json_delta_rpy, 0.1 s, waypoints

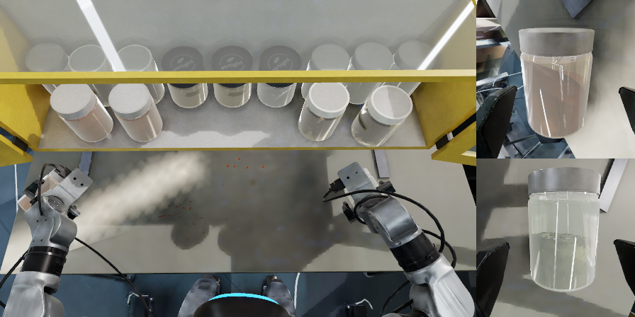R 331 -274 94, 48 -21 -85, 43 -79 44, 81. L 292 457 83, 44 44 -78, -46 -64 -62, 82. Camera 90 7 805, 41 3 -91, 6 -100 0

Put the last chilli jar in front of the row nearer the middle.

{"right": {"position": {"x": -1.1, "y": -2.8, "z": 0.2}, "rotation": {"roll": 0.2, "pitch": -0.2, "yaw": -0.3}, "grip": 1.00}, "left": {"position": {"x": -3.2, "y": 5.4, "z": 1.0}, "rotation": {"roll": 0.1, "pitch": 0.2, "yaw": 0.9}}}
